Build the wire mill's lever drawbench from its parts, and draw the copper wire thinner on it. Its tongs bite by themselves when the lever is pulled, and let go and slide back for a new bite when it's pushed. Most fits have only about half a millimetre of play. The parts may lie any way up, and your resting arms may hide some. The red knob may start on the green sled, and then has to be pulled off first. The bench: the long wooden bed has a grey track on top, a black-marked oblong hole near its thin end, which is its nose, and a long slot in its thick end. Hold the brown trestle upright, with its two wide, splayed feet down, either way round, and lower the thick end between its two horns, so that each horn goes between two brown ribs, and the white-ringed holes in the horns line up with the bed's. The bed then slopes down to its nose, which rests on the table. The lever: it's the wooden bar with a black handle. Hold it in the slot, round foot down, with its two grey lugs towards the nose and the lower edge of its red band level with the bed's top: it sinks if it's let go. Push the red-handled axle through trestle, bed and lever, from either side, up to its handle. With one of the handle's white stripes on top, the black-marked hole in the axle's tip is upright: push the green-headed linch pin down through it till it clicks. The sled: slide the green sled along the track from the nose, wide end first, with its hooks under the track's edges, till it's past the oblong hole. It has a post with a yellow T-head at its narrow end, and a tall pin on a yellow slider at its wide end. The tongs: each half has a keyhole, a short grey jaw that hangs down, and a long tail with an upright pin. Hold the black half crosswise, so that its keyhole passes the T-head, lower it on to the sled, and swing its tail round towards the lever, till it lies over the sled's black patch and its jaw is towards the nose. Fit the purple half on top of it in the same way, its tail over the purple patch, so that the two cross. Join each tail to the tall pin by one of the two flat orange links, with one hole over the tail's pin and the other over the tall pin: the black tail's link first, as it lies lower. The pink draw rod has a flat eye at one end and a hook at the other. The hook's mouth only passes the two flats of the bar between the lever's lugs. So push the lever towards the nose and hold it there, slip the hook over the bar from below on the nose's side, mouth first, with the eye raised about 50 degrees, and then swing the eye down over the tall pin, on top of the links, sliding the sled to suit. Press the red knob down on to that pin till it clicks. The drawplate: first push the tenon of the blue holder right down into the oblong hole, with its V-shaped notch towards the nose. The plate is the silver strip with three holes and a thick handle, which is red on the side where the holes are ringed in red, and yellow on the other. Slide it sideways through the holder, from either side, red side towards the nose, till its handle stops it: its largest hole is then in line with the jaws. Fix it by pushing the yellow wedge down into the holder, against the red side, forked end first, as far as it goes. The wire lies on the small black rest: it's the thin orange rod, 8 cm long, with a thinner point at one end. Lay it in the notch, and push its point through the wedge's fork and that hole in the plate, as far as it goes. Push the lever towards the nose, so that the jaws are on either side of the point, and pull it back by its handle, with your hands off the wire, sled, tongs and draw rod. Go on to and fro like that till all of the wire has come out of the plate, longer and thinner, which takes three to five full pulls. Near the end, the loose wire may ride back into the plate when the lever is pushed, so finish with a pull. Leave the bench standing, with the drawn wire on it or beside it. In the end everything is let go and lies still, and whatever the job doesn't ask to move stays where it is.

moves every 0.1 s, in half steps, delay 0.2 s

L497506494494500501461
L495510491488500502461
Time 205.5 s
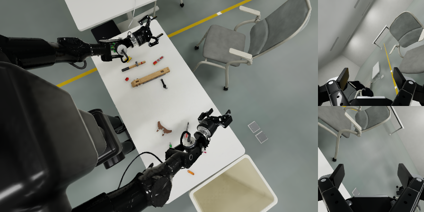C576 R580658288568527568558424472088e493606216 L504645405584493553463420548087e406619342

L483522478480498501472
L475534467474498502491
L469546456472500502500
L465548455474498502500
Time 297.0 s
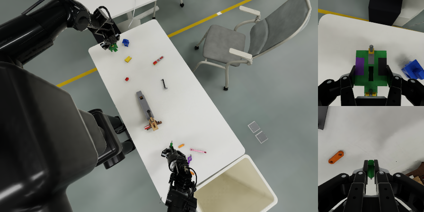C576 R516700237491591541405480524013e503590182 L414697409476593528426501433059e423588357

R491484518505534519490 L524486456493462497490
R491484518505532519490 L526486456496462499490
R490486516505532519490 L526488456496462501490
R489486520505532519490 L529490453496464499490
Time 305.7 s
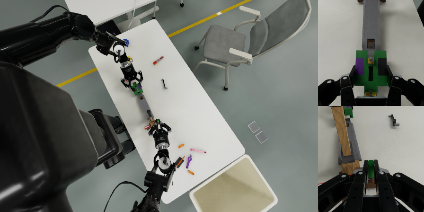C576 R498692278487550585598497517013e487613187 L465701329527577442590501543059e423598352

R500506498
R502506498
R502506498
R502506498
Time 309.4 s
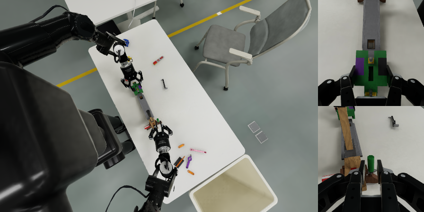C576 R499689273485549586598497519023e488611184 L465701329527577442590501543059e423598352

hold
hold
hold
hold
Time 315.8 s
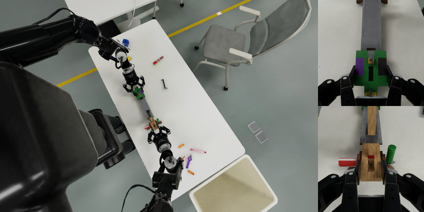C576 R492696270467562571591501541035e497605193 L468704321528577443590500544059e427599349

L507494481
L512494474
L519490463
L521488454
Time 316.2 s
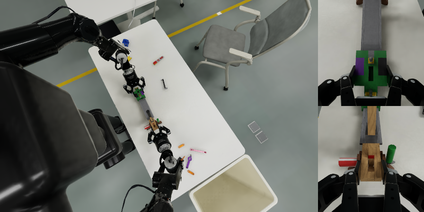C576 R492696270467562571591501541035e497605193 L469704320527578444590500544059e428598349

L517492465
L517492467
L517492467
L517492467
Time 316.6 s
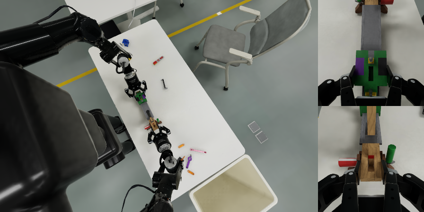C576 R492696270467562571591501541035e497605193 L472702312527578443590501544059e431596348

L517492467
L517492467
L517492467
L511494480
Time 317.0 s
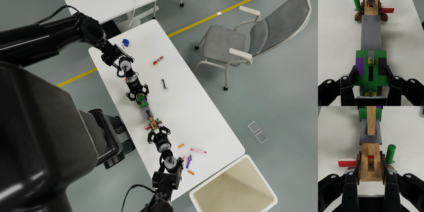C576 R492696270467562571591501541035e497605193 L475701306527577443590501544059e434595347

L511494482
L511494480
L513494478
L508496487
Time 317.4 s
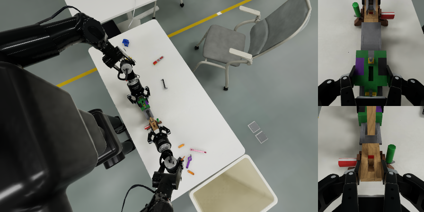C576 R492696270467562571591501541035e497605193 L477700302527578443590501544059e435595345

L506496489
L508496489
L510496484e496504501
L510496484e496504501
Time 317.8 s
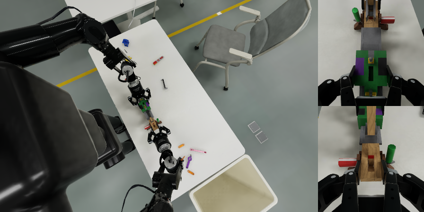C576 R492696270467562571591501541035e497605193 L478700299527577443590501544059e436594345

L506498489
L503498493
hold
hold
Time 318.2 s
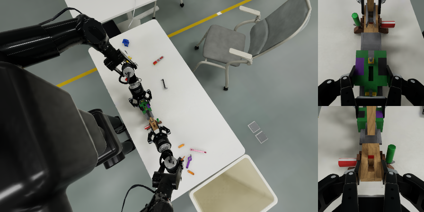C576 R492696270467562571591501541035e497605193 L480699296527577443590500544059e436595344

hold
R500500500500500500520 L502500500500500500514
R500500500500500500520 L502500500500500500514
R500500500500500500514 L502500500500500500511
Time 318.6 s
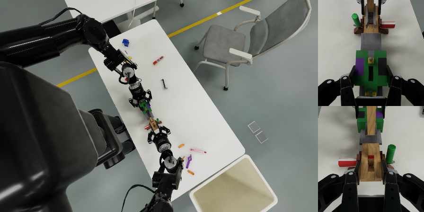C576 R492696270467562571591501541037e497605193 L480699296528577443590500544059e437595344

L501500504
hold
hold
hold
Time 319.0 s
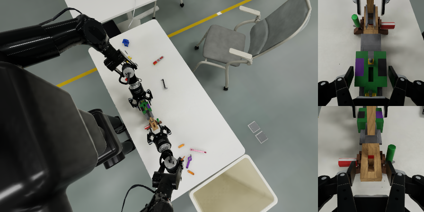C576 R492696270467562571591501541054e497605193 L480699296527577443590501544071e437595344

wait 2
R506488487 L496486511
R512478474 L489472520
R523466464500506502500 L483454537
R525460462501510506500 L479442548
R524454470504518514500 L491442560513500494500
R523450480507526519500 L499448563523500490500
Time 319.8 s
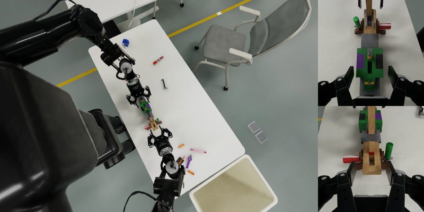C576 R493692266467561572592502540054e498601189 L478694299527577442590501543071e435590348

R520448487507528521500e505470465 L522466563530500487500
R519444491508528523500e505468469 L538486565536502486500
R520442499509524521500 L549502555534504487500
R516446502509522519500 L552510547531504489500e515502490
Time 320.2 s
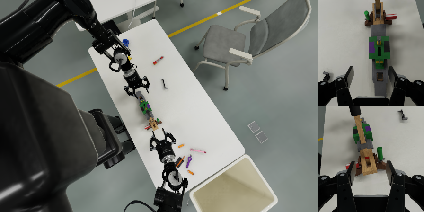C576 R498680262473553581596515522054e499595180 L478685313533584457590487543071e433576353

R512460500506516515500 L540512536523502492500e511510490
R510458502504514516500 L539518533521502495500
R513450506507518517500 L546530536525504494500
R513454506508516515500 L543526528521504495500
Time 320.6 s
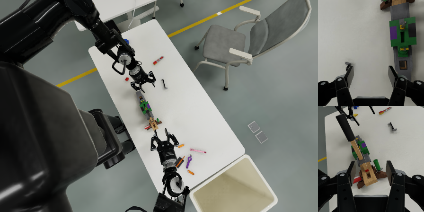C576 R501670263479545587596527509054e499591175 L488686323538589474589473537071e436575351

R513452508509516519500 L538532525522502497500
R514440514510518525500 L545538530528502496500
R509458509506512515500 L528526512518504497500
R509458509508512515500 L523526505514504500500
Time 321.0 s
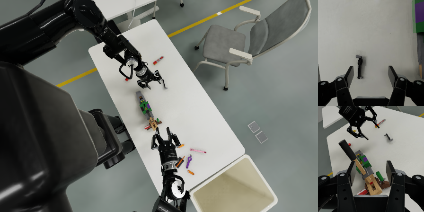C576 R504661265484538591593538501054e498588171 L496691330541590487588465532071e440579346

R514444514511518523500 L529532518518502499500
R515436516514520526500 L530534514520504497500e508546474
R513440516514518526500 L521532507518504499500e503544477
R505466509509510517500 L506522501508500501500
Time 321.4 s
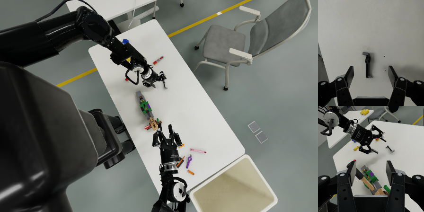C576 R507651268489530595586551494054e497586168 L503696334543590499588459525071e444585340

R505470507508508515500 L506516499504500501500
R507466509511512521500 L509514503506500499500
R505468509509510517500 L506512501506502499500
R503476506508508515500 L500510498
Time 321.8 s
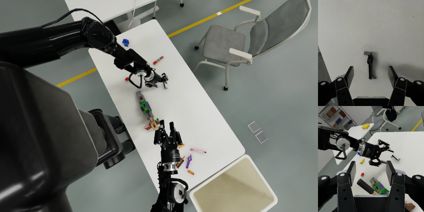C576 R509642270495521598576564490054e497585167 L507700336543590506588457520071e444591337

R507476505511508517500 L500506500
R503480506508506515500 L500506500502500500500
R501484506506504511500 L500506498e490514503
R501488504505504507500 L500504498e491512505
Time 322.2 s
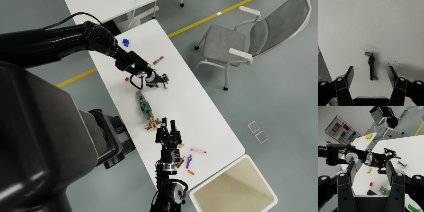C576 R511636272500513599566575490054e496585166 L508702336544590508588456519071e445593335

R501490504505504509500e489514492 L496504503
R501488504508506515500e485520492 L496504503
R498488502511506517500
R498490502510506515500
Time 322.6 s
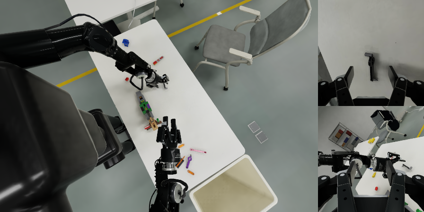C576 R512633273503509600560580491054e495586165 L508702336544589509588455518071e444594336

R500494502505504507500
hold
hold
hold
